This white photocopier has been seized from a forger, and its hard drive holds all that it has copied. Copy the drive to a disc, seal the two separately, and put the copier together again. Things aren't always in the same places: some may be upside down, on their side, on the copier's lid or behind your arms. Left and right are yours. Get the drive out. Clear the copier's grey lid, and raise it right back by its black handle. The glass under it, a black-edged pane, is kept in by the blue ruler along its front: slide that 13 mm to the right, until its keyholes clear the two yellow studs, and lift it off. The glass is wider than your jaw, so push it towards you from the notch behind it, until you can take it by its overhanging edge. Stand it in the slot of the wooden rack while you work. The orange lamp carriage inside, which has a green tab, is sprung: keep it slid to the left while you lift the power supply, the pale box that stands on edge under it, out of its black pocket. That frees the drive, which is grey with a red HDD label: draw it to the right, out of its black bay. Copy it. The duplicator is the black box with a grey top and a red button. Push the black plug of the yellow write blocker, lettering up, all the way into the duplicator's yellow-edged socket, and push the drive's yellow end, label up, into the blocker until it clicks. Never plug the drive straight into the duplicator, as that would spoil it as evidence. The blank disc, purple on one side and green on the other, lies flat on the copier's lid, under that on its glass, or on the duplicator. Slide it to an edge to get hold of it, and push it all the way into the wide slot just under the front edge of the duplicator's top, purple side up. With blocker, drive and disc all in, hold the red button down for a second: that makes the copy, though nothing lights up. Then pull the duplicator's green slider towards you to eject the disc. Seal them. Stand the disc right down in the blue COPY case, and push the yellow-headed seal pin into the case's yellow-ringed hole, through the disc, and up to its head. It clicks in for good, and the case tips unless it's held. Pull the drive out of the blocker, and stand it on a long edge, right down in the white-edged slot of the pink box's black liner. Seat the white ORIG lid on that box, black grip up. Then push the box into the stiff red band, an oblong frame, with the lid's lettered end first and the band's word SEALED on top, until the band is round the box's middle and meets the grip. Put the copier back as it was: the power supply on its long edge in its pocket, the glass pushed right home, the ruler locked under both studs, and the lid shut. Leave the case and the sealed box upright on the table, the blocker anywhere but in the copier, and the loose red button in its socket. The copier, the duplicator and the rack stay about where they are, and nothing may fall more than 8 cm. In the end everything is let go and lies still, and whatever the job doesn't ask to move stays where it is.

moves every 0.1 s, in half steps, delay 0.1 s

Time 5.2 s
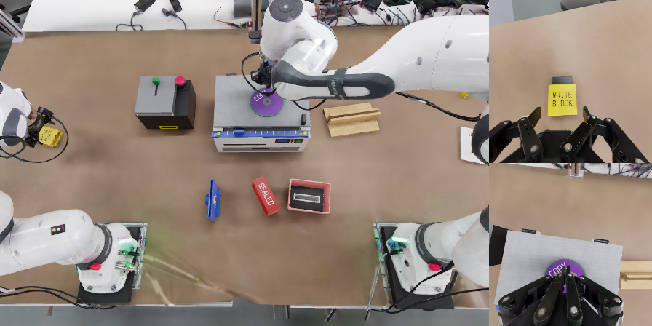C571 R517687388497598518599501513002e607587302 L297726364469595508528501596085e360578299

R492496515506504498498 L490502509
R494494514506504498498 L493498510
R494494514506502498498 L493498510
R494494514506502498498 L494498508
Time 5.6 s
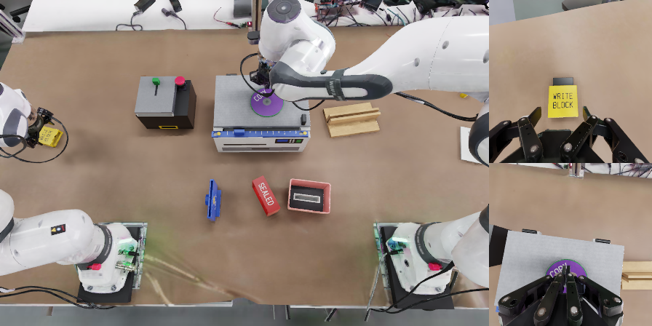C571 R516687388497598518599501513002e607588303 L297727364468595508527501596085e359579300

R494496510 L497500505
R496498507
R497500503
hold
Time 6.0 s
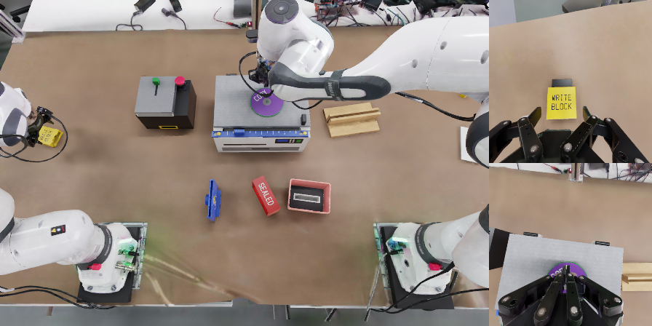C571 R515686389497598521599500512002e606588303 L296727365468594509527500596085e360579301

hold
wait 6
L497506497
L493512496
L491518496502498499500
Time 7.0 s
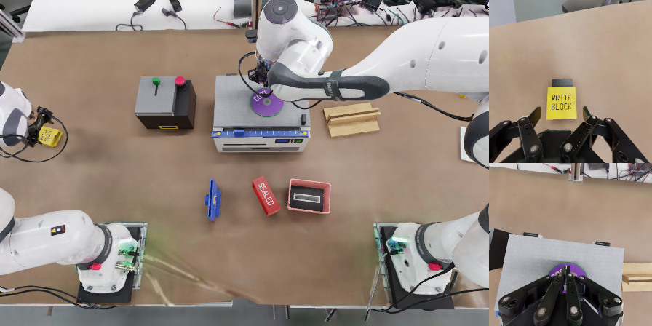C571 R515687390498598521599500512002e606588303 L296727365467594509527500596085e359579301

L489524497
L487526499
L487528499
L486526502
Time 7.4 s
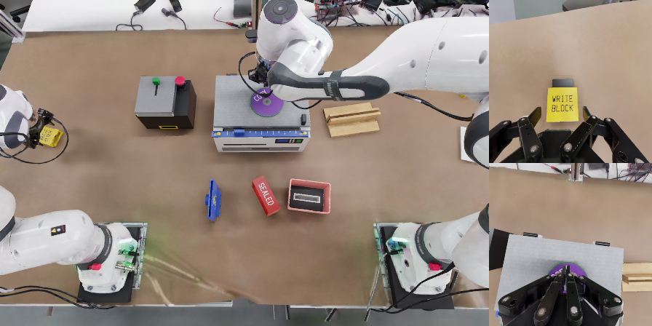C571 R515687390498598521599500512002e606588303 L295730365467594509527500596085e359581303

L486526502
L488520501
L488518501
L488518501
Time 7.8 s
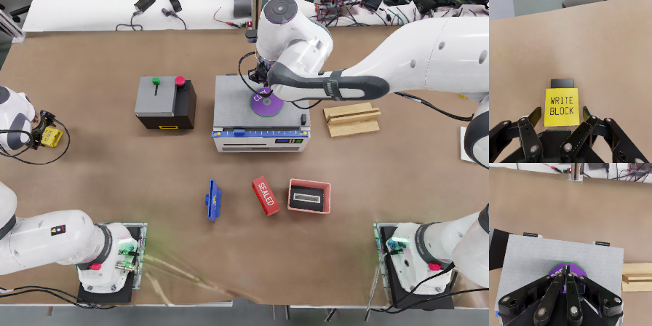C571 R515687390498598521599500512002e606588303 L294733365467594509527500596085e358583306

L488516501
L488518501
L488520501
L490518501
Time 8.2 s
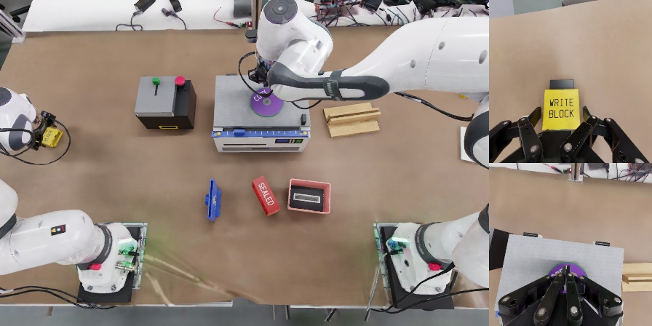C571 R515687390498598521599500512002e606588303 L293735365467594509527500596085e357585307

L492514500
L494510500
L494506500
L494502500
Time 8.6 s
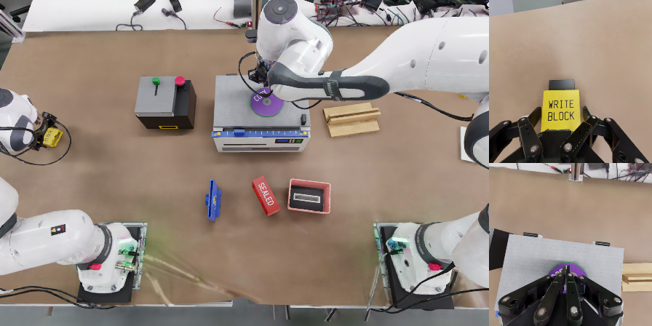C571 R515687390498598521599500512002e606588303 L293736365467594509527500596085e357586309

L496502501
hold
L502502501
L504502501
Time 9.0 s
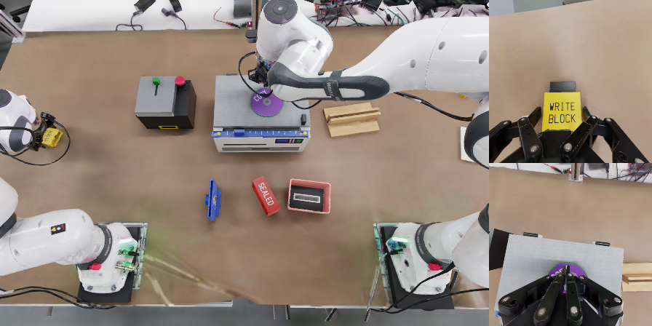C571 R515686390498598521599500512002e606588303 L292736365467594509526500597085e356586309

hold
hold
L500500500500500500460
L500500500500500500460
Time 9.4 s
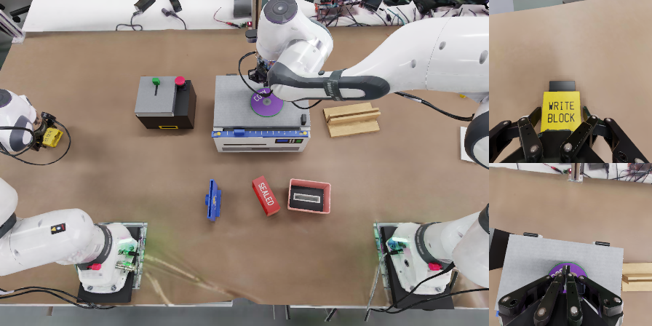C571 R515686390498598521599500512002e606588303 L292737365468594509526499597085e356586309

L500500500500502500460
L500500500498502501460
L500500500498502501460
L500500500498502501460
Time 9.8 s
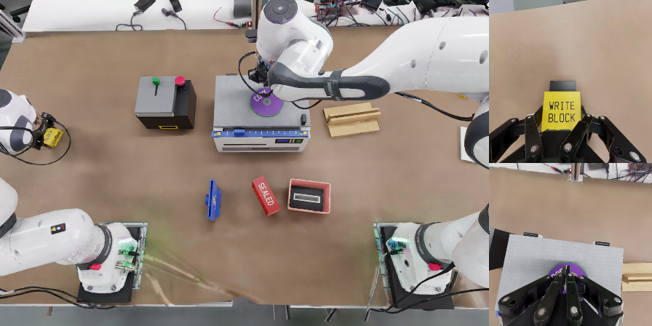C571 R515686390498598521599500512002e606588303 L292737366468594509525499597073e356586309

hold
hold
hold
hold
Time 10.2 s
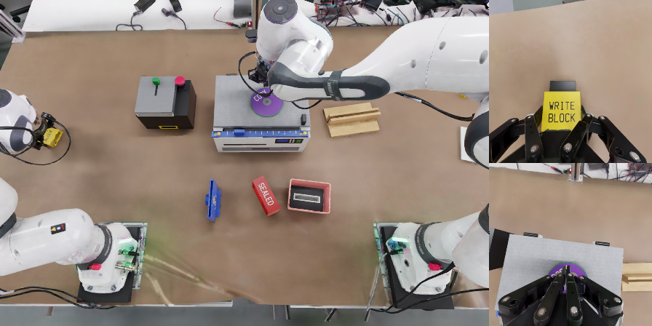C571 R515686390498598521599500512002e606588303 L292737366468594509526499597073e356586309

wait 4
L504480499
L506460500501502502490
L524440506501508502490
L542422509501514504490
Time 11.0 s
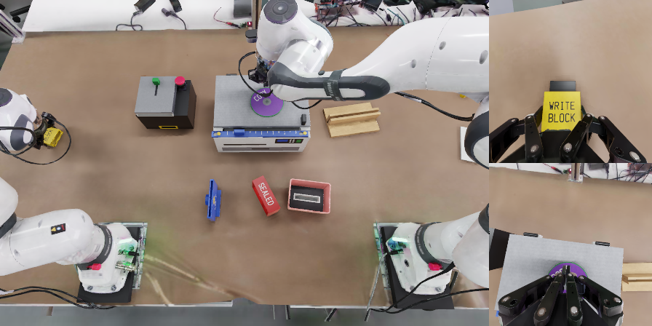C571 R515686390498598521599500512002e606588303 L292736366467594509527500596073e357586308

L565406509499522504490
L587398504499528504490
L600406494499532504490
L602414486499532504490
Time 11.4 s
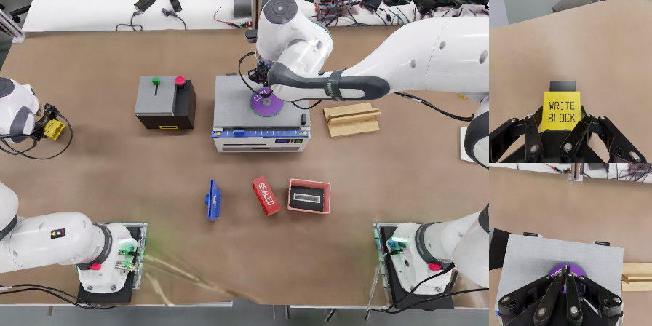C571 R515686389498598521599500512002e606588303 L300727372466593512537502593073e362581304

L598424478499530504490
L570444474501520502490
L571454473501518504490
L575460472501520504490
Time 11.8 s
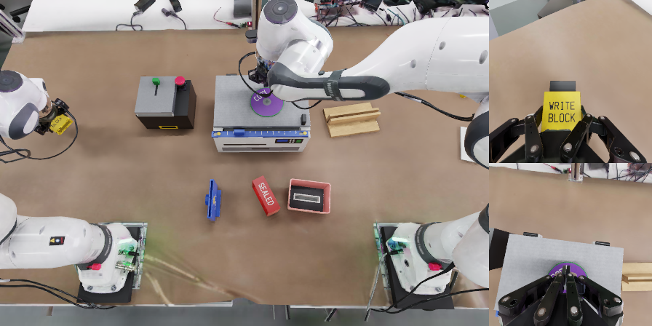C571 R515686389498598521599500512002e606588303 L313719372466593515552505585073e368574295

L590460472501524504490
L574464477502518501490
L577466472502518501490
L580470467501522504490
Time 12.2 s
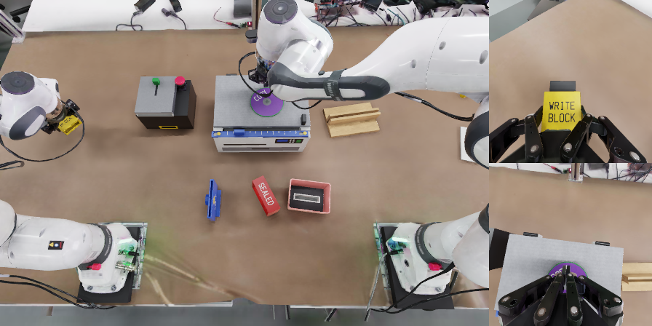C571 R515686389498598521599500512002e606588303 L324717371466592518562508578073e370571290

L590474464501524504490
L574476468503518503490
L578478465502518501490
L581480462503520503490
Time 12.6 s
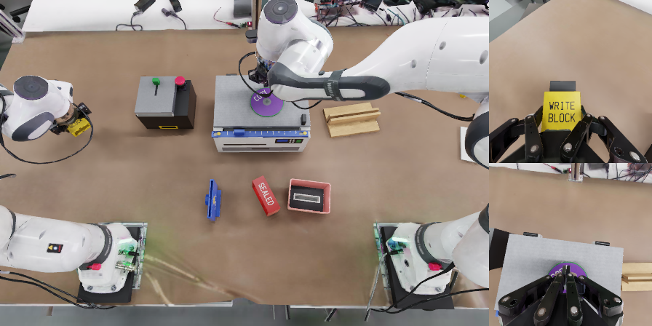C571 R515686389498598521599500512002e606588303 L335716369466592520571511570073e372569285

L590482460503524503490
L573482465504518501490
L574482462504518501490
L576482460502520501490
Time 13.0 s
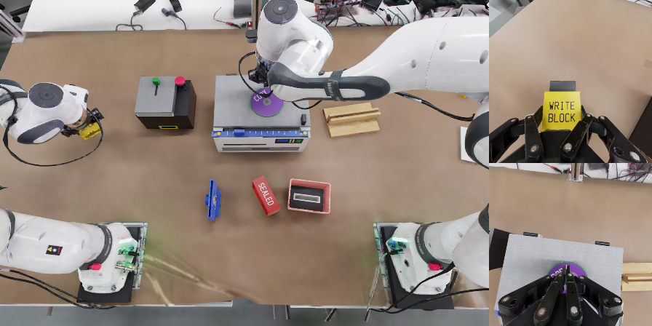C571 R515686389498598521599500512002e606588303 L347717365468592522579513561073e373568281

L585484455502524501490
L570482461504518501490
L572482461504518501490
L573480458504520501490
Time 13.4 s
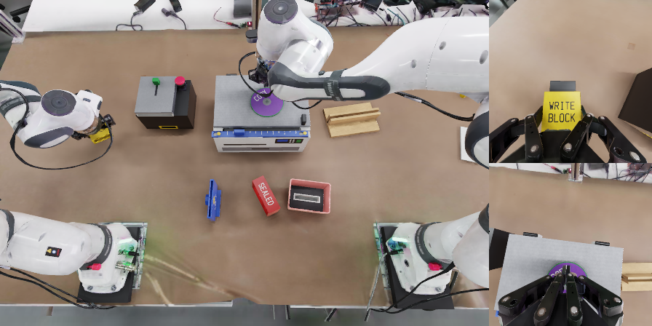C571 R516686389498598521599500512002e606588303 L358718361470593524585514551073e374567278

L584480453504524501490
L566480461504518501490
L569476457504520499490
L571474457506522498490
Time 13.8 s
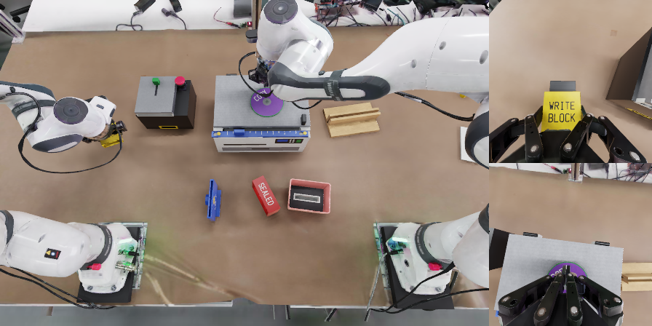C571 R516686389498598521599500512002e606588303 L369718357473593525590515541073e374566275

L582474454503526497490
L566474461503522497490
L568474462503522497490
L573474463504524493490
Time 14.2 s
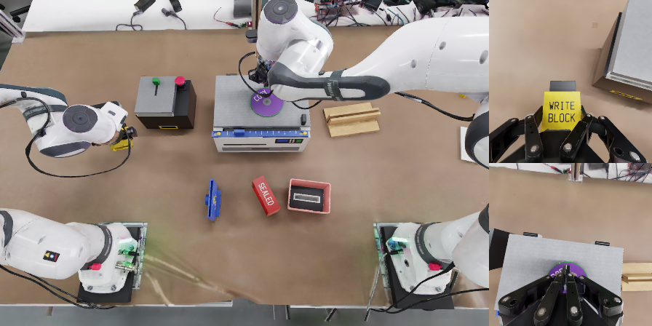C571 R515686389498598521599500512002e606588303 L380718352477593527594514530073e375566271

L587476461502526491490
L568478468504520493490
L574484475504520491490
L580492481504520486490
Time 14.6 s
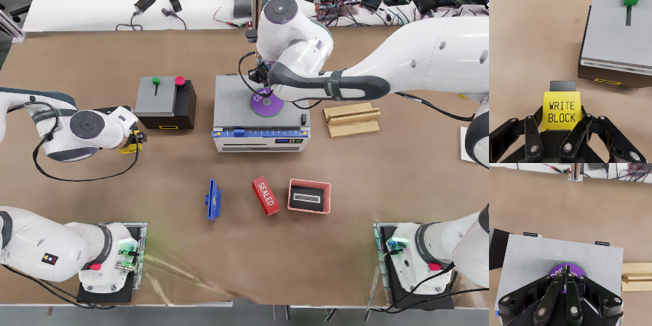C571 R515686389498598521599500512002e606588303 L390717349482594529597513519073e375565268

L579496486504520486490
L581512493502520487490
L584528501502520487490
L568530506503516489490
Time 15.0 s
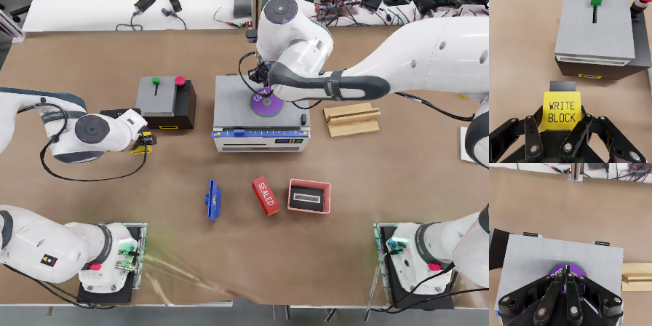C571 R515686389498598521599500512002e606588303 L401717348490594531599508509073e377566270

L568542518503514489490
L568548526501512489490
L565554531501510489490
L561556531501510489490
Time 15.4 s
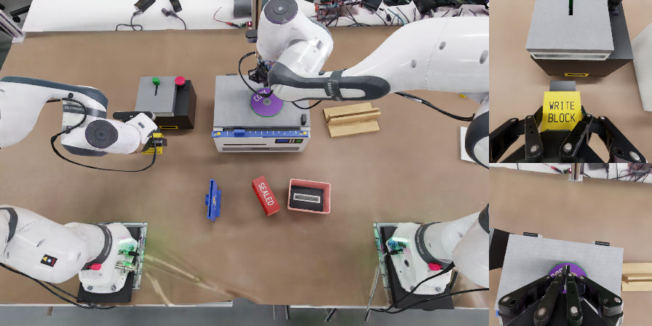C571 R515686389498598521599500512002e606588303 L410722350496594533600504501073e382568280

L544544523500506492490
L532542518498504492490
L519536515498502494490
L511522509498502494490
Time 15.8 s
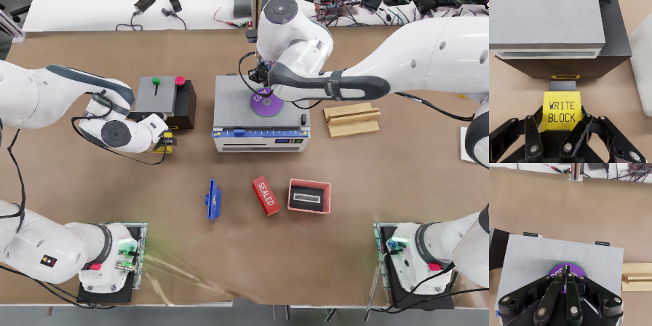C571 R515686389498598521599500512002e606588303 L416730354498594534600503498073e389573292

L506518507498500494490
L500516506498500494490
L497514505500498494490
L497510503500498494490
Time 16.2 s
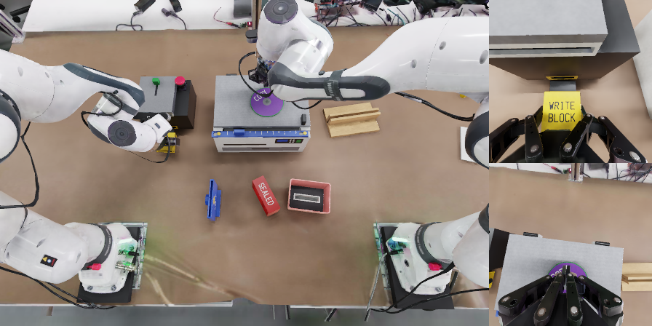C571 R515686389498598521599500512002e606588303 L417733356499594534600503497073e391575297

L496510501498498494490
L494512500
L493512498
L493514498
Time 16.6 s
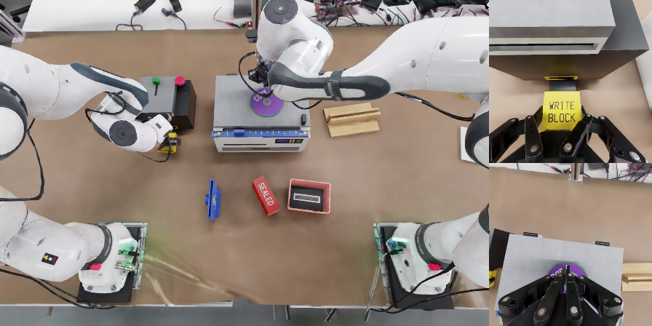C571 R515686389498598521599500512002e606588303 L417736356499594533600502497073e391577299

L493508498
L493504498
L493502496
L493502496
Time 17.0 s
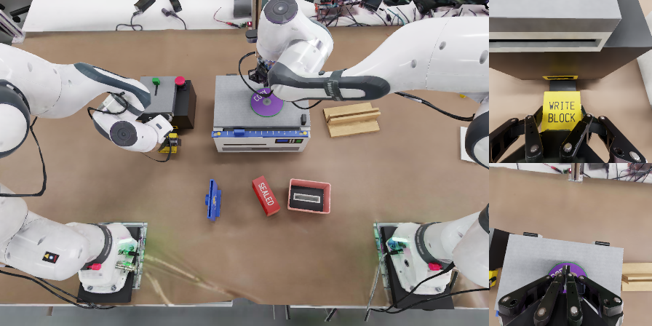C571 R515686389498598521599500512002e606588303 L418737356500594533600501496073e391578301

L493502496
L493502496
L493502496
L493502496
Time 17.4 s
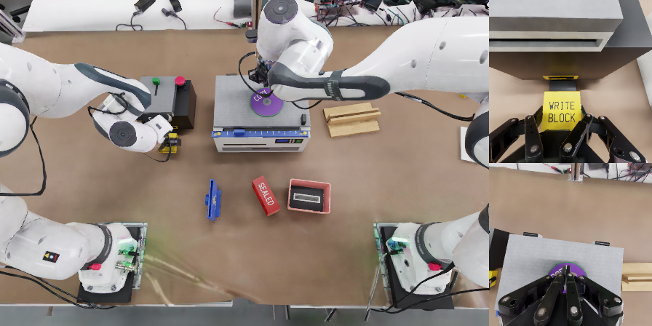C571 R515686389498598521599500512002e606588303 L418737356501594533600500497073e391578301

L493502496
L495502495
L495502495
L496502495
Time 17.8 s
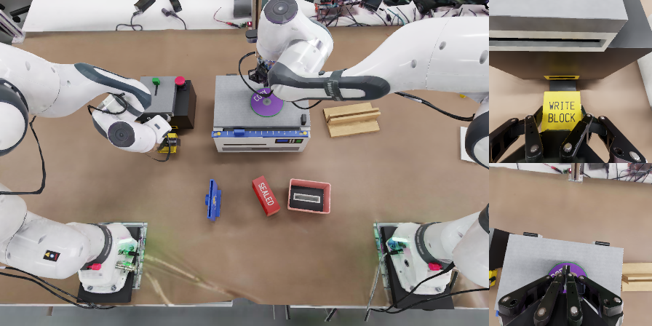C571 R515686389498598521599500512002e606588303 L417737356501594534600500497073e390578301

L496502495
L496498495
L498494492
L498494494
L498494499
L499496502
L498498507
L500498506
L502498506
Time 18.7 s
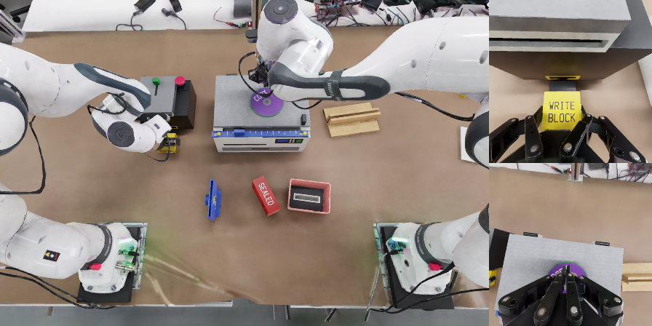C571 R515686389498598521599500512002e606588303 L417737357501594533600500498073e390578301

L502498506
L502498506
L502498506
L502498506
L502498506
L504498505
L505496503
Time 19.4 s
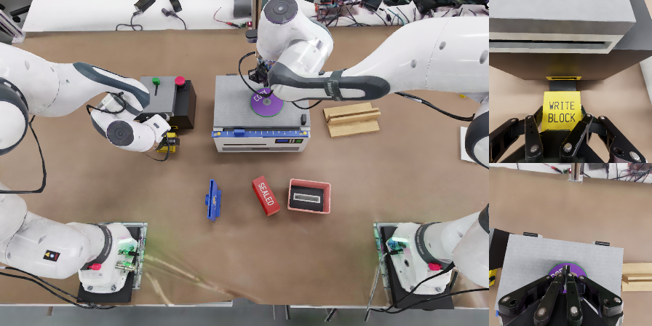C571 R515686389498598521599500512002e606588303 L416737357501594533600500498073e390578302

L506496500
L506498498
L506498498
L506498498
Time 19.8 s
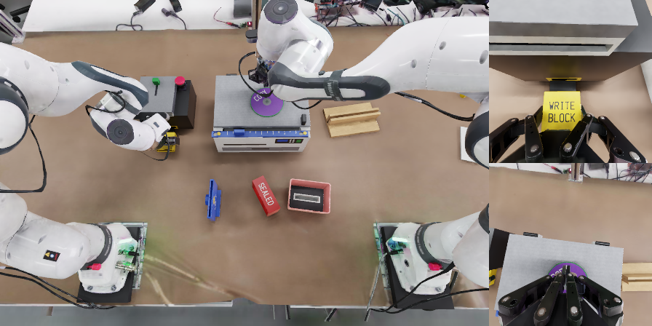C571 R515686389498598521599500512002e606588303 L416737357501594533600500498073e390578302

L506498498
L504498499
hold
hold
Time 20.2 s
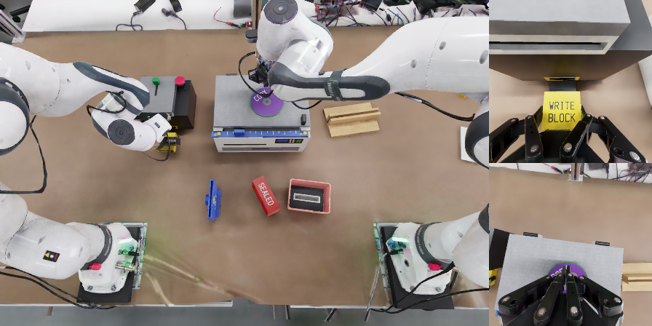C571 R515686389498598521599500512002e606588303 L417737357501594533600500497073e391578302

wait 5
L500498500498496501490
L500498500496496501490
hold
L498500492
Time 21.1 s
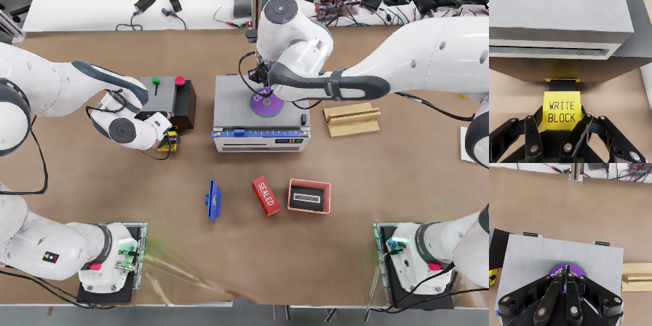C571 R515686389498598521599500512002e606588303 L417737358500595532600500500073e391578301

L497500490
L499500490
L498500494
hold
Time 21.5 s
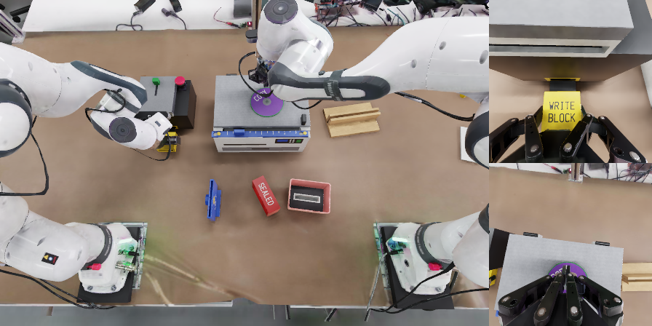C571 R515686389498598521599500512002e606588303 L417737358500595531600500499073e392578301

hold
hold
hold
L499498502
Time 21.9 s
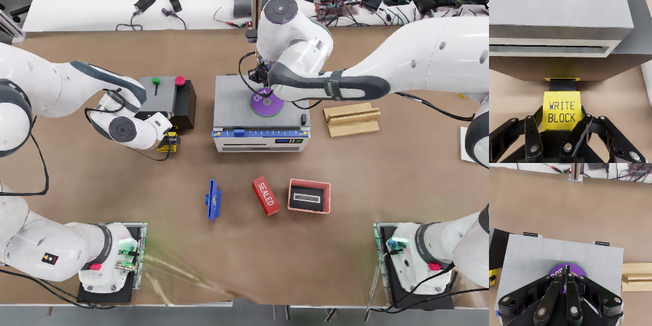C571 R515686389498598521599500512002e606588303 L417737357500595531600500498073e392578301

L498498509502500499490
L500498515
L499498519
L499498525504502499490
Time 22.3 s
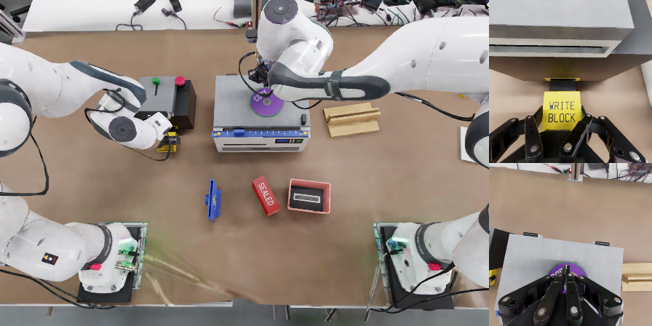C571 R515686389498598521599500512002e606588303 L417737358500595531600500498073e392578301

L501498531
L500498537
L499498540506502498490
L500500535
L499502532
L501502531
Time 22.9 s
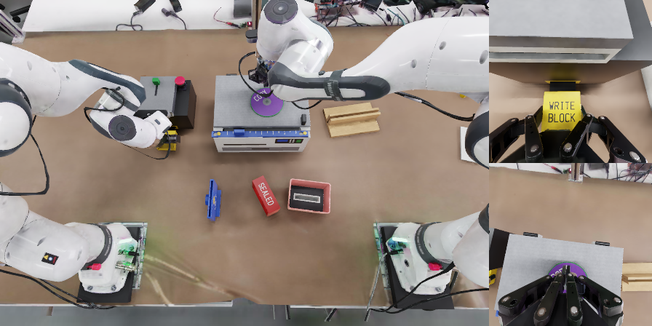C571 R515686389498598521599500512002e606588303 L417736359500595532600500499073e391578301

L502502530
L502502530
L502502530
L502502530
L503500526
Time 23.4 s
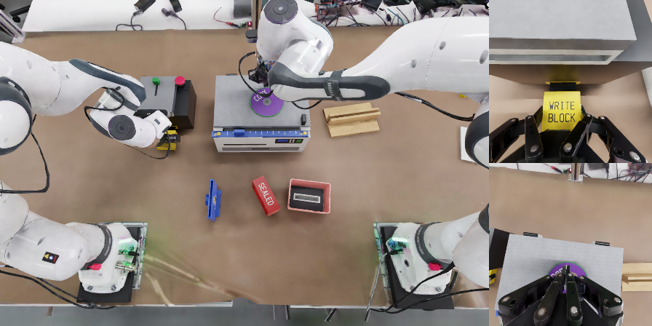C571 R515686389498598521599500512002e606588303 L417736360501595532600500498073e391579302

L502500514
hold
L502500491
L501500489
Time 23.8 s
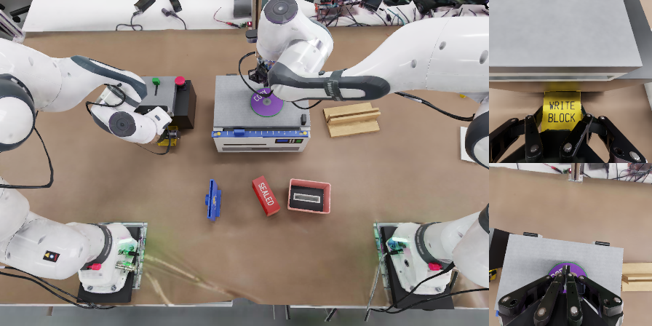C571 R515686389498598521599500512002e606588303 L417737364501594534600500497073e391580304

L501500489
L499500490
L499500490
L499500490
L499500490
L499500490
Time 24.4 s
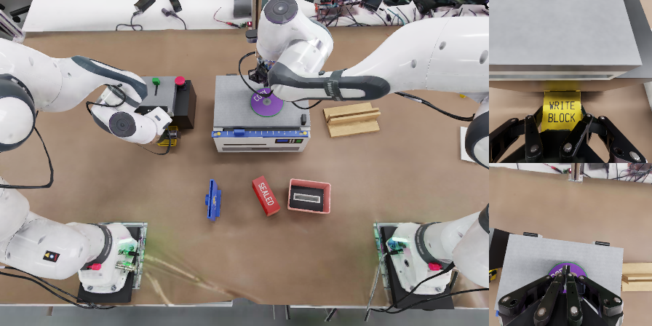C571 R515686389498598521599500512002e606588303 L417737364501594534600500498073e391580304

L500498492
L500498492
L500498492
L500498492
L500498494
hold
